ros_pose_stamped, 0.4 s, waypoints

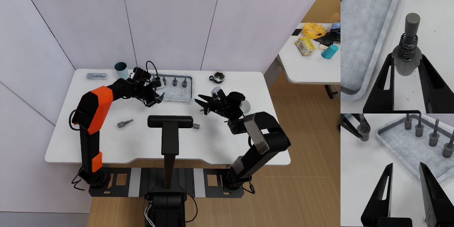R 334 -153 151, 60 77 -22, 77 -63 -9, 31. L 359 38 101, 24 -60 -77, -96 -28 -8, 25. Camera -163 -8 873, 49 -1 -87, 1 -100 2
right_pose: {position: {x: 0.3345, y: -0.1534, z: 0.1506}, orientation: {x: -0.716, y: -0.308, z: -0.549, w: 0.302}}
right_gripper: {position: 0.0309}
left_pose: {position: {x: 0.3585, y: 0.0381, z: 0.1006}, orientation: {x: 0.746, y: -0.572, z: 0.294, w: 0.174}}
left_gripper: {position: 0.0254}

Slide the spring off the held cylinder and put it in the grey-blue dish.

right_pose: {position: {x: 0.3320, y: -0.1095, z: 0.1562}, orientation: {x: -0.666, y: -0.344, z: -0.570, w: 0.338}}
left_pose: {position: {x: 0.3581, y: 0.0194, z: 0.1170}, orientation: {x: 0.734, y: -0.528, z: 0.366, w: 0.220}}
left_gripper: {position: 0.0138}
